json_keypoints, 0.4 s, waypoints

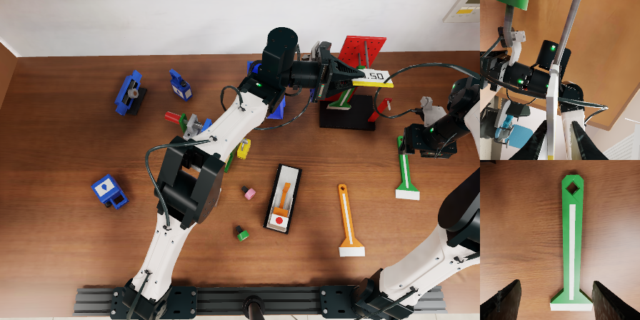R 363 -417 81, 6 1 -100, -14 -99 -2, 55. L 448 -210 278, -9 -100 0, 29 -2 96, 16. Camera 56 36 790, 37 1 -93, -1 -100 -1
{"right": {"points": [355.2, -418.7, 200.9, 367.8, -380.0, 81.9, 357.2, -454.6, 80.4]}, "left": {"points": [458.5, -90.1, 278.2, 453.1, -210.0, 295.4, 442.8, -209.2, 261.2]}}

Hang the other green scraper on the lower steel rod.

{"right": {"points": [362.8, -431.3, 178.8, 366.6, -393.6, 58.8, 358.6, -468.8, 58.8]}, "left": {"points": [458.6, -90.0, 278.2, 453.2, -210.0, 295.0, 443.0, -209.1, 261.4]}}
